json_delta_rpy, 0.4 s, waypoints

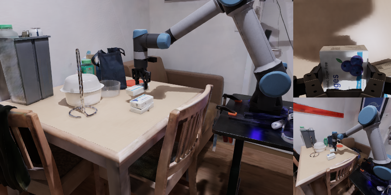R 627 181 85, -2 0 -100, -93 36 1, 60. Camera 45 1229 446, 44 -83 -34, -89 -46 0

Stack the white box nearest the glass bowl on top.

{"arm": {"position": {"x": -14.1, "y": 22.4, "z": 8.7}, "rotation": {"roll": 1.4, "pitch": -0.9, "yaw": 3.8}}}
